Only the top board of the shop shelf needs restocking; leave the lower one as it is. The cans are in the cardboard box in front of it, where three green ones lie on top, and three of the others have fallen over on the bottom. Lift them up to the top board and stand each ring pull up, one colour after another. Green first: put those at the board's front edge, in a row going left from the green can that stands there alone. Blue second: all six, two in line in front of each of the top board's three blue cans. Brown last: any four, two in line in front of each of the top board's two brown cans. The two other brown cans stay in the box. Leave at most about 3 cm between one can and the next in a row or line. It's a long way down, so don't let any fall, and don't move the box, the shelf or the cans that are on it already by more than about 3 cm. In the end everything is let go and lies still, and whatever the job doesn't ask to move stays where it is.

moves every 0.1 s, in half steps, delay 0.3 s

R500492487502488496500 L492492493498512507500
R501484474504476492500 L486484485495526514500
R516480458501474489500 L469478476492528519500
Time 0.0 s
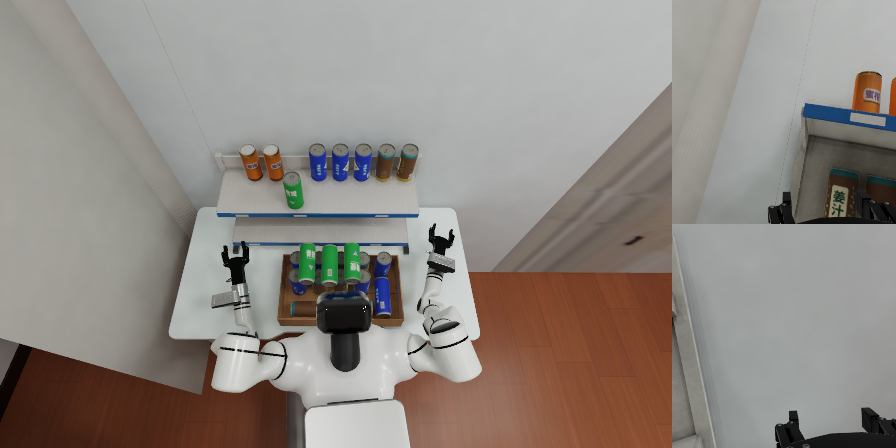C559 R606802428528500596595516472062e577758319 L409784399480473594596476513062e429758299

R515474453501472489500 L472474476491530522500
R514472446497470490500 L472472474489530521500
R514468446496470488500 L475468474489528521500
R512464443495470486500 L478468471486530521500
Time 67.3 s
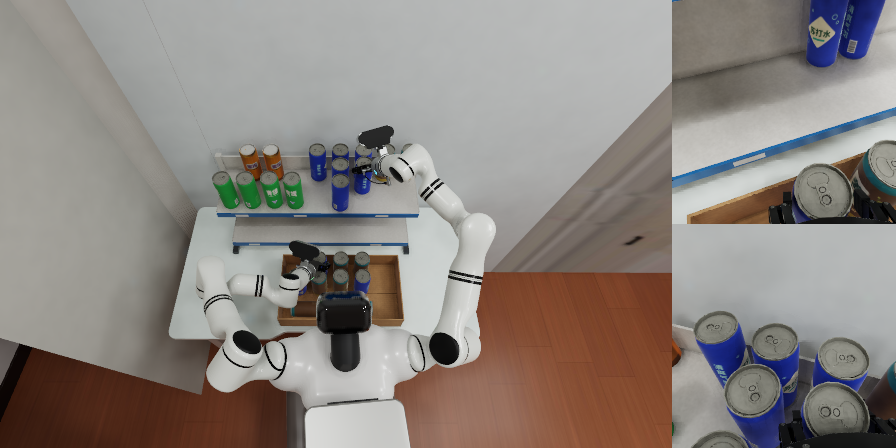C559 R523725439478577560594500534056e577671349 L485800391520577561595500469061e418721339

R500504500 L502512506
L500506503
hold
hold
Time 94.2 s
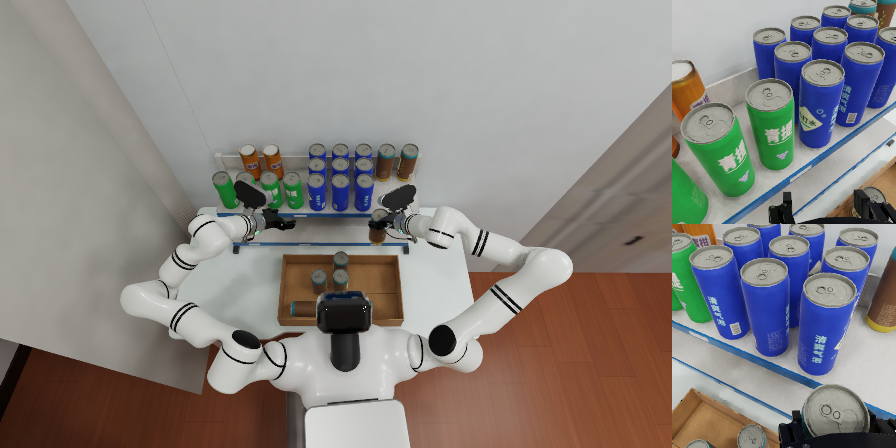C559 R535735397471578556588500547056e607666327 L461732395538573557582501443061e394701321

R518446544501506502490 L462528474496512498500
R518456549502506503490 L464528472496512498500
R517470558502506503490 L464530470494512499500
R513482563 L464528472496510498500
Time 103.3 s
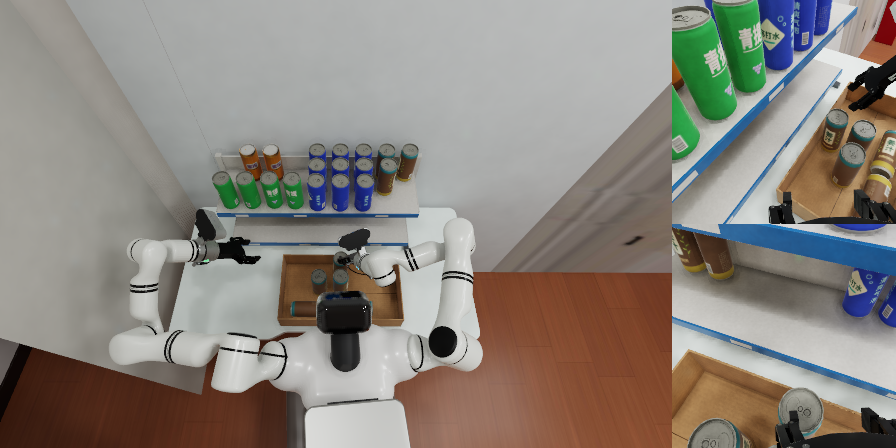C559 R512785388478583552592499540061e578697356 L437749375555574538557500418061e388714299

R487516487
R490514490
R494512492
R494512492e499526498
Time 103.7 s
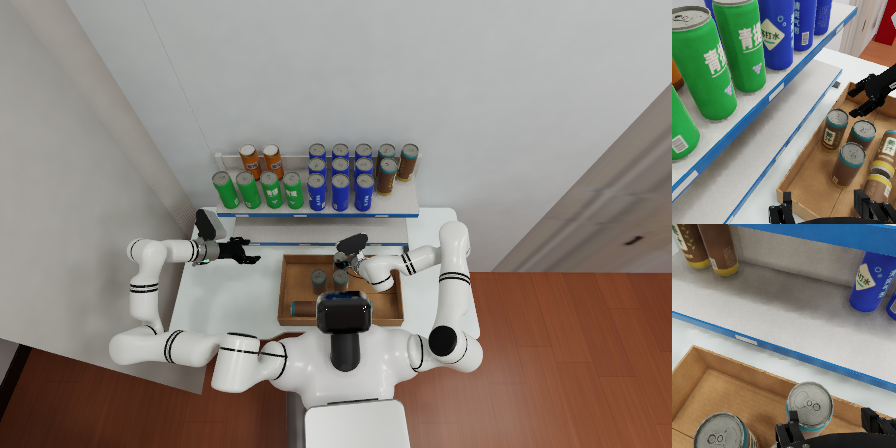C559 R510787386478582553592499540061e577702356 L437749375555574538557500418061e388714299

R494512492501498502500e500530497
R495510494
R498504494
hold
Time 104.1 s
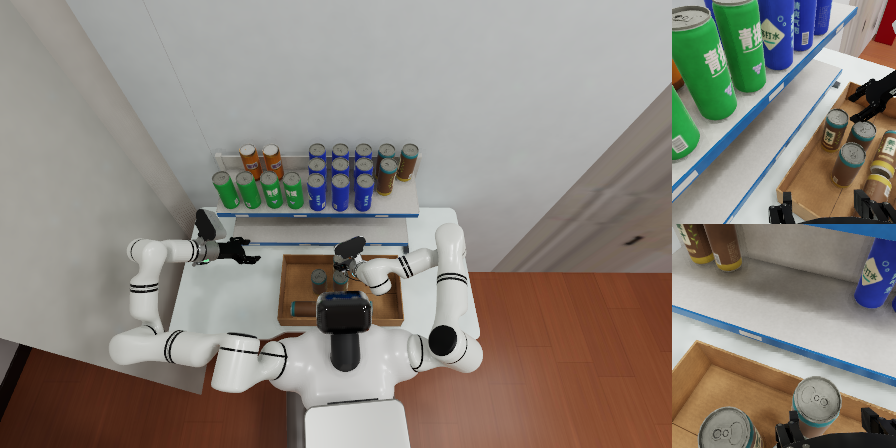C559 R509790385477582553591499540061e575705356 L437749375555574538557500418061e388714299

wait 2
R493520510
R489536521
R491534517
R490526513
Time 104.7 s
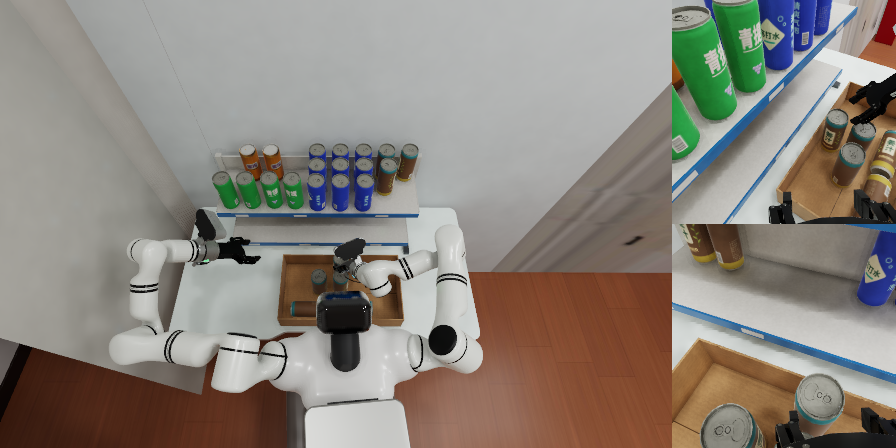C559 R508791385477582553591500541061e575707356 L437749375555574538557500418061e388714299

R493524513e501532494
R494522512e502534493
R496522508
R495516506
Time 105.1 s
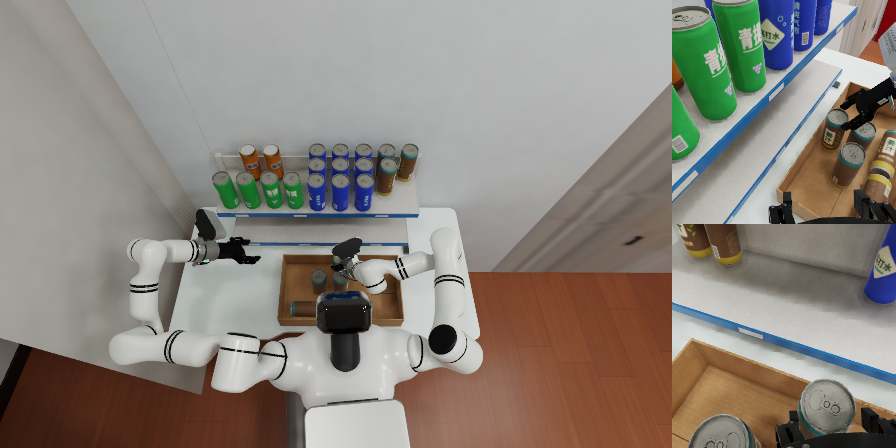C559 R506797389477582553591499541061e574711356 L437749375555574538557500418061e388714299

R498514507
R498514507
R496512508
R495510506e501522494
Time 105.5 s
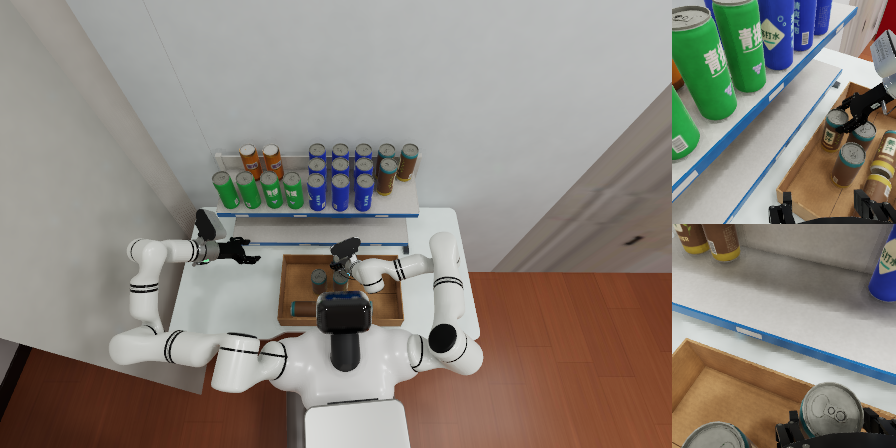C559 R505800391477582553591500541061e574716355 L437749375555574538557500418061e388714299

R498506504e504520495
R502506499
hold
hold
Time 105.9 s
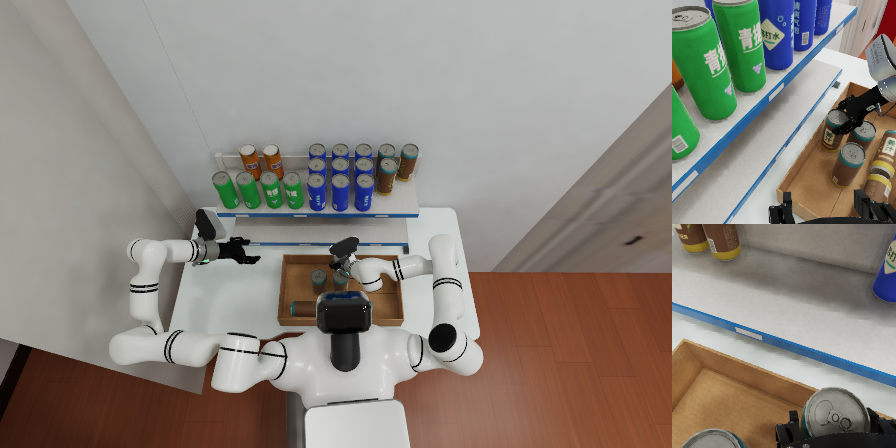C559 R504802392476582553591500541061e574718355 L437749375555574538557500418061e388714299

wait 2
R501500502500502500460
R500500500500500500460
R500500500500500500460
R500500500500500500460
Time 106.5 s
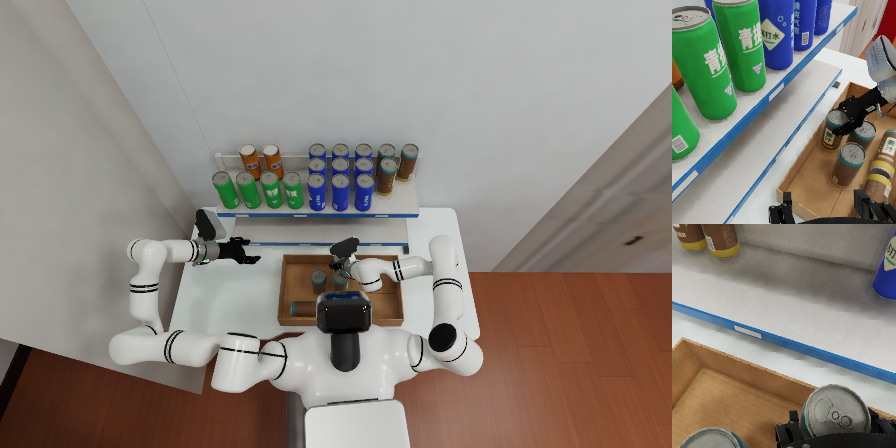C559 R505803392477582553591500541059e574719354 L437749375555574538557500418061e388714299

R500500500500500500460
R500478500 L506508498
R500454500 L510514497502500499500
R504434505500500500490 L513520497
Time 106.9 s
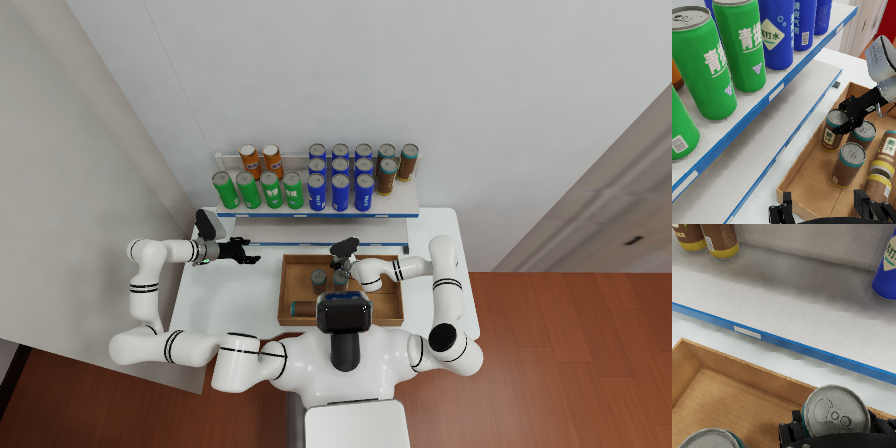C559 R505803392477582553591500541056e574719354 L437749375555574538557500418061e388715299

R510428507 L514524499502500496500
R517428512500500497490 L519526498
R520428513 L518526497502498496500
R524428515 L518524497
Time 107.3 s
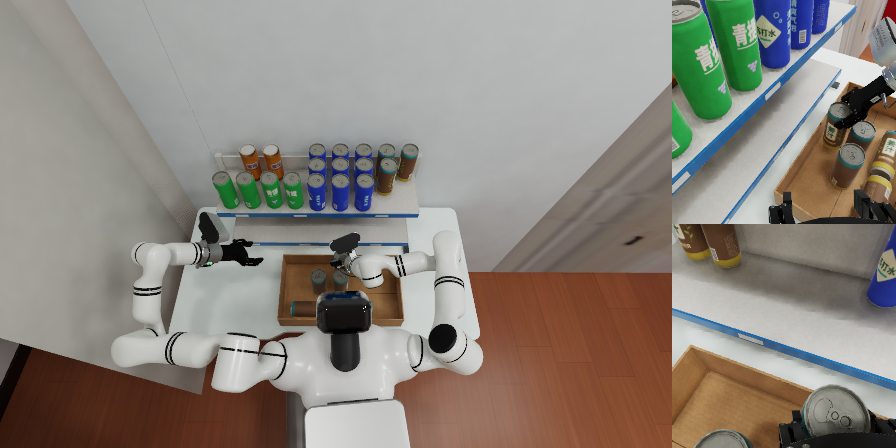C559 R505794391477583551591501540056e576713355 L439751375556573539557500418061e389717298

R524430515 L518526497502500496500
R525432516 L520526497
R527432515 L519526495502498496500
R528432514 L519524495
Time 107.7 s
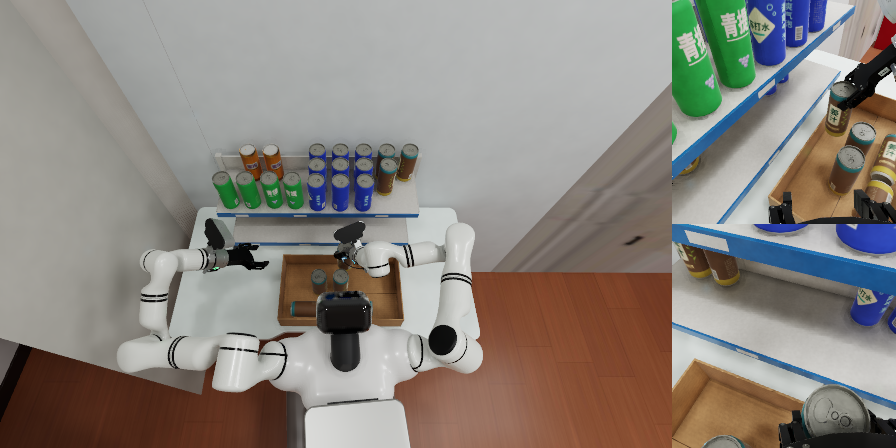C559 R509781393478583550591500541056e580702356 L442757374558571540557499418061e390722295

R528430514 L519526495502498496500
R528430514 L519524498
R528430514e525464483 L519524495503498498500
R530432512503504500490e524468482 L519522495505498496500
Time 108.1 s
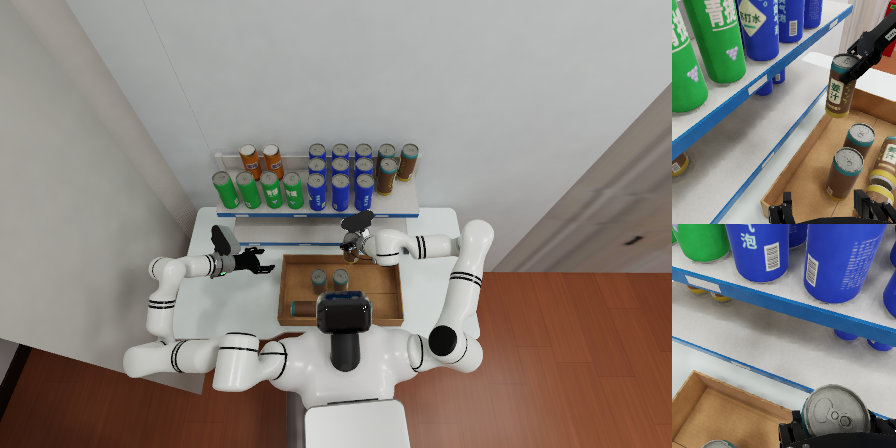C559 R514768394478583550591500541056e586693353 L446762373559569541558499418061e392728292

R530436512 L519524495
R530434510 L519524495502498496500
R529430508 L521522494
R532432508 L521524494502498496500
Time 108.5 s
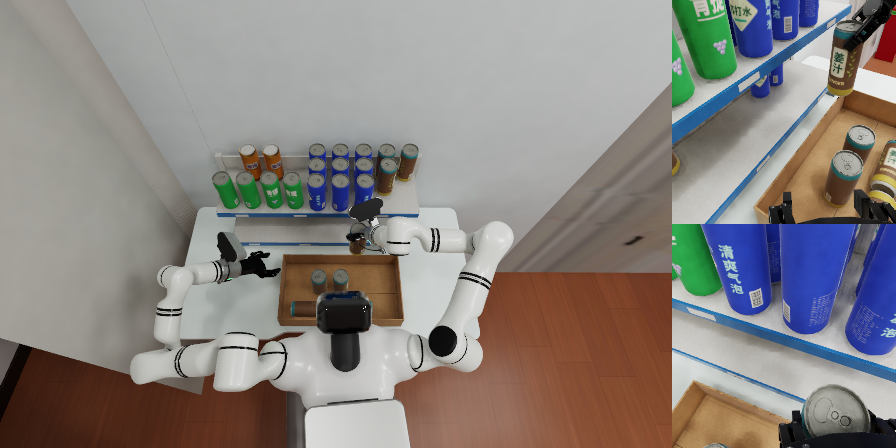C559 R520755396478583551591500540056e591686349 L450767372560567543559499419061e395733289

R533434510 L520522497
R534434512 L521522494503498498500
R534436512501500502490 L521520494503498498500
R538438516 L521522494503496498500
